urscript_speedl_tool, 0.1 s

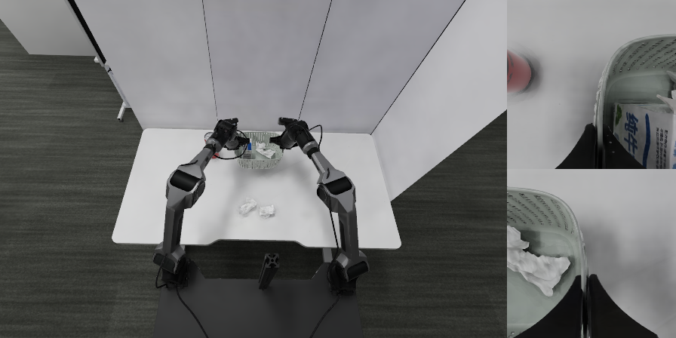R 146 922 661, -11 93 34, 99 12 -1, 2. L -64 924 654, 8 94 33, 99 -11 5, 1. Camera 1069, 2 86 51, 100 -2 0

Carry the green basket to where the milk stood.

speedl(in_tool([0.000, 0.000, 0.000, 0.00, 0.00, 0.00]), a=5) # right
rq_move(255) # right
speedl(in_tool([0.000, 0.000, 0.000, 0.00, 0.00, 0.00]), a=5) # left
rq_move(255) # left
